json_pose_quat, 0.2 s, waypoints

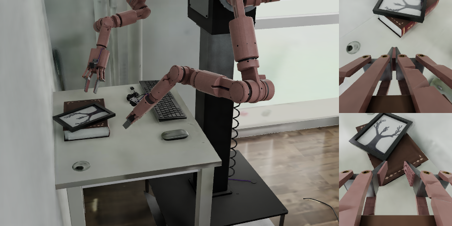R 532 -157 105, 36 54 -76, 83 -56 0, 37. L 439 206 103, 44 -47 -76, -73 -68 0, 0. Base. Head 0 52. Camera 676 1599 867, -25 -86 -45, -96 28 0
{"right": {"position": [0.532, -0.157, 0.105], "rotation": [0.163, -0.828, -0.442, -0.305], "gripper": 0.037}, "left": {"position": [0.439, 0.206, 0.103], "rotation": [0.137, 0.860, -0.376, 0.317], "gripper": 0.000}, "base": [0.000, 0.000, 0.000], "head": [0.000, 0.902]}

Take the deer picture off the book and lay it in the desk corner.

{"right": {"rotation": [0.164, -0.828, -0.442, -0.304], "gripper": 0.038}, "left": {"rotation": [0.137, 0.860, -0.377, 0.316]}, "base": [0.001, 0.001, 0.018], "head": [0.000, 0.900]}
